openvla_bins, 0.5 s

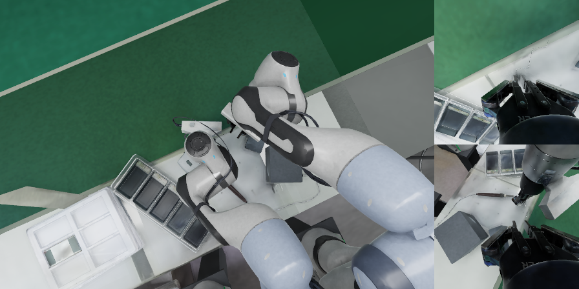R 66 -42 907, -28 48 83, -79 -60 8, 28. L -41 41 1021, 2 12 99, 100 1 -2, 16. Camera 1032, 0 -12 -99

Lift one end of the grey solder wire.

128 128 128 128 128 128 80 128 129 133 129 128 128 46
